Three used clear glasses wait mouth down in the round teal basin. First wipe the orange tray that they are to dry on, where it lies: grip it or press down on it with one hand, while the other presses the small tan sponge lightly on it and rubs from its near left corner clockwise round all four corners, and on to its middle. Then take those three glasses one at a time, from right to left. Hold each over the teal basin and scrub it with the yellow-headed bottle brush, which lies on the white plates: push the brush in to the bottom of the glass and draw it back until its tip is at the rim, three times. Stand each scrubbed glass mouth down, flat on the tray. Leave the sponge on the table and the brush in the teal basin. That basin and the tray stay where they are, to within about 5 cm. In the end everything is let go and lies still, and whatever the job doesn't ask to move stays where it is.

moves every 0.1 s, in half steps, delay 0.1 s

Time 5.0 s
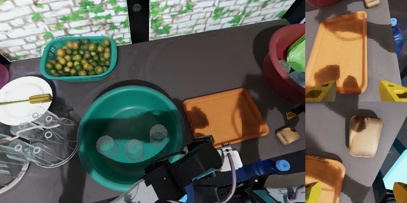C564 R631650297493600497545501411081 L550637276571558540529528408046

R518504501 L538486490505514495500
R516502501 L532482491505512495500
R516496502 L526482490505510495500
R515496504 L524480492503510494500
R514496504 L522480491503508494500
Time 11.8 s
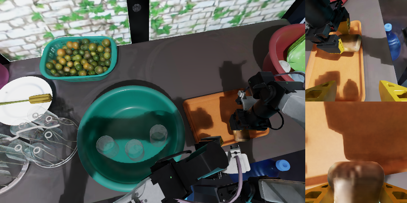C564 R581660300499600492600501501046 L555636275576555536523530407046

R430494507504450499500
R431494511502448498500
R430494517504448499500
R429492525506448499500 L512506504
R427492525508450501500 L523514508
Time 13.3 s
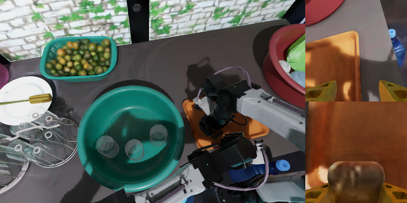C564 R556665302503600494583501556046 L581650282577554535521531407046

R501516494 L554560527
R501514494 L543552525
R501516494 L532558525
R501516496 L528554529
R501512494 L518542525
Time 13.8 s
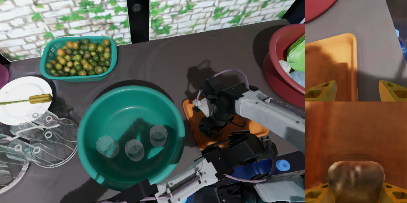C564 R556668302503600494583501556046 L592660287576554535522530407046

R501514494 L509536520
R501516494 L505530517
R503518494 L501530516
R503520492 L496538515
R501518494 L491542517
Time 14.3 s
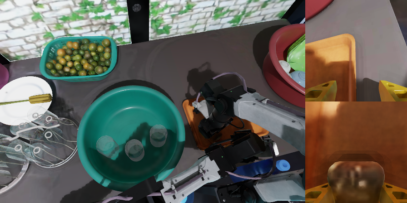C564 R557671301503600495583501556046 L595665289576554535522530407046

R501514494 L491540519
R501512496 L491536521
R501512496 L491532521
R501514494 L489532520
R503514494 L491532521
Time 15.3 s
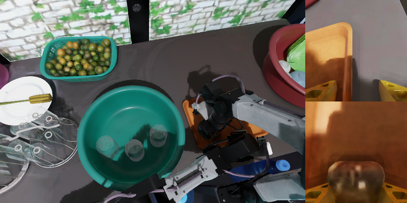C564 R557673301502600495583501556046 L595672290576555536522530407046

R503514492 L492518515
R503514492 L492518515
R503514492 L490518513
R503514492 L491518509
R503514492 L493518503
R503514492 L494518499
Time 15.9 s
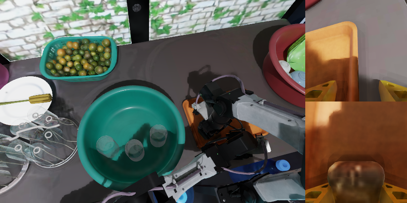C564 R557673301502600495583501556046 L594672292576554536523530407046

R503514492 L496516499
R503514492 L496516499
R503514492 L496516499
R503514492 L496516499
R503514492 L496516499
R503514492 L496516499
R503514492 L496516499
R503514492 L496514499
R503514492 L496514499
R503514492 L496514499
R503514492 L496514497
R503514492 L496514497
R503514492 L496514497
R503514492 L496512497
R503514492 L496514497
R503514492 L496512497
R503514492 L496512497
R503514492 L496516497500500502495
R503514492 L496518497500500502495
R503514492 L496518499499500504490
R503514492 L494520499501498504490
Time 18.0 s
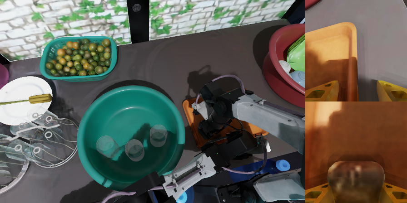C564 R557673301502600495583501556046 L595672292577554535522528407039

R503514492 L494516501501498504490
R503514492 L491516503501496504490
R503514492 L491516503503496507490
R503514492 L491514505503496507490
R503514492 L491512503503498505490
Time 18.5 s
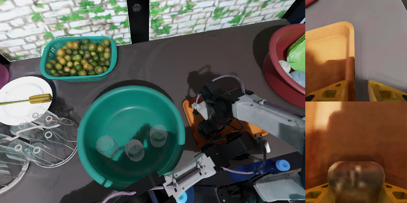C564 R557673301502600495583501556046 L595673292577554534522528407018

R503514492 L494512501501498504491
R503514492 L494512497501500504493
R503514492 L497510495499502504494
R503514492 L497510495499502504495
R503514492 L497510495499500504495
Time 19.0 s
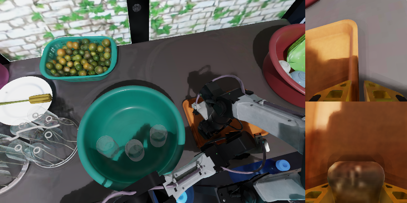C564 R557673301502600495583501556046 L594673292577553536523529407012

R503514492 L497508495502502502505
R503514492 L497508495
R503514492 L497510495
R503514492 L497510495
R503514492 L497510495
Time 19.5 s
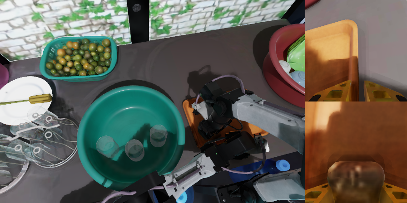C564 R557673301502600495583501556046 L594673292577553536523529407012

R503514492 L497508495
R503514492 L497510495
R503514492 L497510495
R503514492 L497510495
R503514492 L497510495
R503514492 L497510495
R503514492 L497510495
R503514492 L497510495
R484506487 L497510495
R464496482 L497510495
R456496481 L497510495
R450496484495502505500 L497510495
R479496503495508507500 L497510495
R511494522496510510500 L497510495
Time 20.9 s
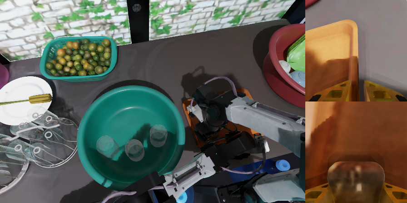C564 R554673299508600497581496558046 L594673292577553536523529407012

R507492533496512510500 L497510495
R499490544499514506500 L497510495
R490488553504514503500 L497510495
R485488558506516501500 L497510495
R482488562508520501500 L497510495
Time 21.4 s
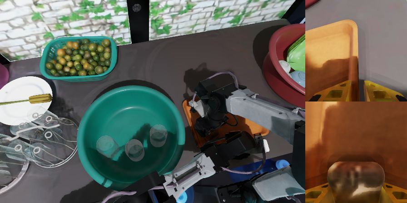C564 R554673303504599491585501552046 L594673292577553536523529407012

R482488564508522503500 L497510495
R483488566508522503500 L497508495
R483488566508524503500 L497510495
R484492560506524501500 L497510495
R485492558504524501500 L497510495
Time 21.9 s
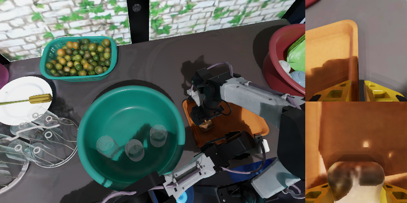C564 R551672314503600493590500543046 L594673292577553536523529407012

R485492558504524501500 L497510495
R484494560504524503500 L497510495
R485494556504522503500 L497508495
R485494554504522503500 L497508495
R486494550504522503500 L497510495
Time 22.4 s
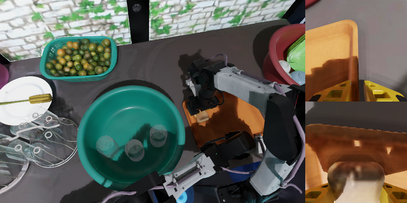C564 R548672323503600493595499532046 L594673292577553536523529407012

R487496546504520503500 L497508495
R510500516504516503500 L497510495
R532504487504510503500 L497510495
R555500486502508502500 L497510495
R570494493 L497510495
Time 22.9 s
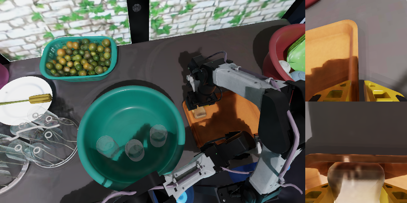C564 R548673327500600494597502524046 L594673292577553536523529407012

R581494503 L497510495
R586496508499498492500 L497510495
R588494510501498492500 L497510495
R590496510502496490500 L497510495
R591496510502496490500 L497508495
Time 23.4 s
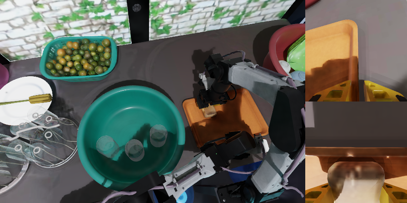C564 R561673329496600493598505520046 L594673292577553536523529407012

R591496510502496490500 L497510495
R591496510502496490500 L497510495
R591496510502496490500 L497510495
R591494512502496488500 L497510495
R593496515502496488500 L497510495
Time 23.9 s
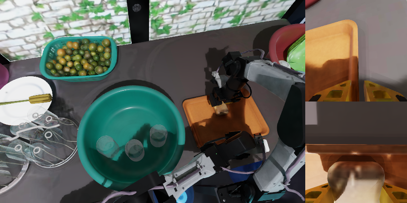C564 R573673331496600493598506520046 L594673292577553536523529407012

R592494519502496488500 L497508495
R594496523502496488500 L497510495
R589500524500496488500 L497510495
R582500521499494492500 L497510495
R580500521501494492500 L497510495
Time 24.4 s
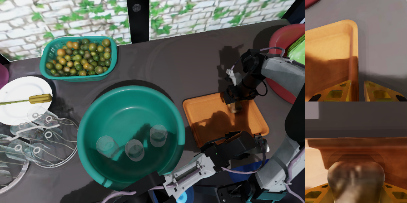C564 R588672334497600493598504520046 L594673292577553536523529407012

R581500523501494492500 L497510495
R578500520501496494500 L497510495
R572500519499496494500 L497510495
R560500516499496494500 L497510495
R550500514501496494500 L497510495
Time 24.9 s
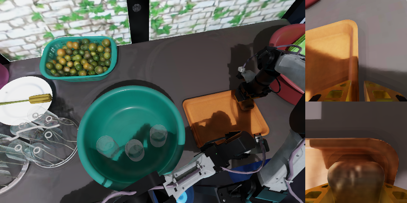C564 R601672336498600493598504521046 L595673292577553536523529407012

R517504497501498492500 L497510495
R489508480503500492500 L497508495
R480510475501500492500 L497508495
R493506454497502493500 L497510495
R501500441 L496508497
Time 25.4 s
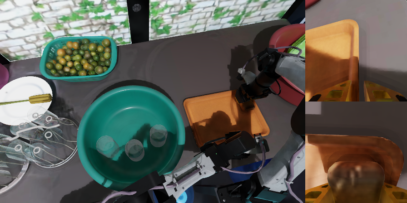C564 R601673335500600496597501523046 L595673292577553536523529407012

R509498431 L496508497
R510498427 L497508495
R516498426 L497508495
R520498424 L497508495
R520500424 L497508495
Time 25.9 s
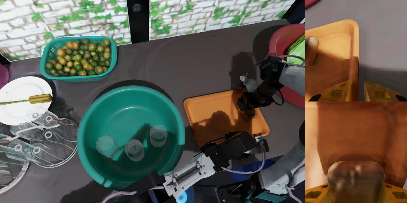C564 R601673325500600496598501522046 L595673292577553536523529407012

R520500424 L497508495
R519500430 L497508495
R517500434 L497508495
R515500444 L496508497
R514500452 L496508497
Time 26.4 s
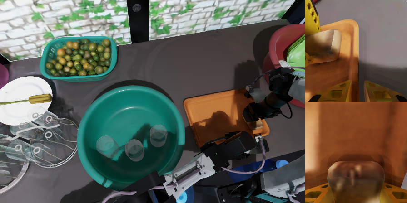C564 R604673314500600495598501522046 L595673292577553536523529407012

R495504481 L496508497
R476506508 L496508497
R453500517 L497508495
R432496520 L497508495
R415494523 L496508497
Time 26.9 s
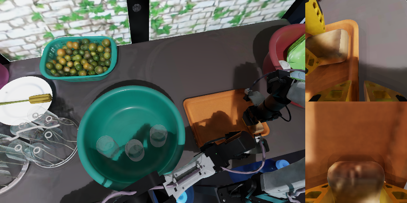C564 R603673311504600493597498523046 L595673292577553536523529407012

R409496526503504509500 L497508495
R409498526503506509500 L497508495
R409498526502508511500 L497508495
R409500524502508511500 L496508497
R407498524502510511500 L496508497
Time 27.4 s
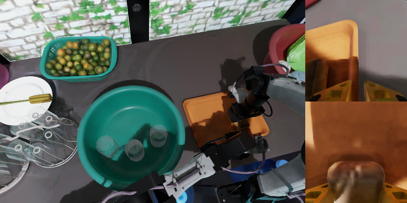C564 R588673315506600493597496526046 L595673292577553536523529407012

R411498522500508510500 L496508497
R416498521500508510500 L499508496
R430498519500508510500 L496508497
R439498517500508510500 L498508498
R476504508500508510500 L496508497
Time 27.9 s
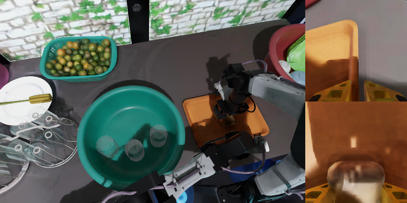C564 R575673318506600493597496525046 L595673292577553536523529407012

R506508503501506508500 L496508497
R514506498501504508500 L499508496
R515492496499502506500 L496508497
R513476494 L496508497
R512456498 L497508495
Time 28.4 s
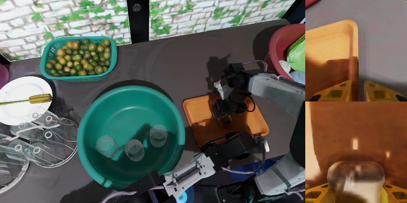C564 R574673318501600493597501522046 L595673292577553536523529407012

R510438502 L497508495
R506444515510500500500 L496508497
R504454529516500501500 L496508497
R504466525514500500500 L497508495
R503470521512500500500 L497508495
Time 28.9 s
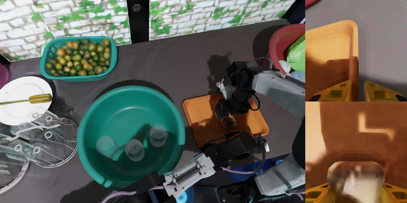C564 R575669316501599489597502522046 L595673292577553536523529407012

R503470519512500500500 L496508497
R503470519512500500500 L497508495
R503474517510500500500 L497508495
R504486511506500499500 L497508495
R501496504 L496508497
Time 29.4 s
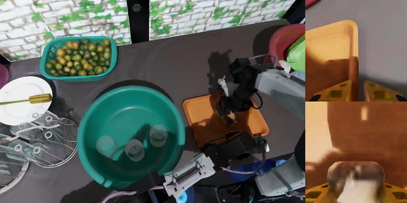C564 R575666318501600493597501522046 L595673292577553536523529407012

L496508497
L499508496
L497508495
L499508496
L498498498
L500488500
L500488500499500504525
L500488500501500504525
L503492494500502502514
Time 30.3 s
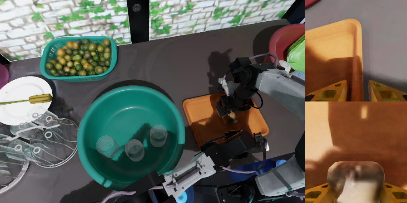C564 R576665318501600494597500522046 L594672294575554538525530408029

L504496488
L506496489
L506496489
L506480491
L507464493
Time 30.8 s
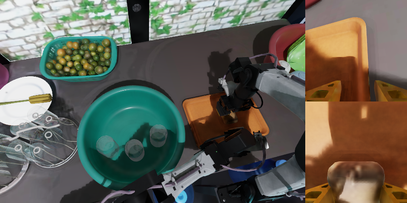C564 R576665318501600494597500522046 L593672295574555538525530408036

L505434497
L504404499501504494500
L506404501504504490500
L489388490504504485500
L471372481505502483500
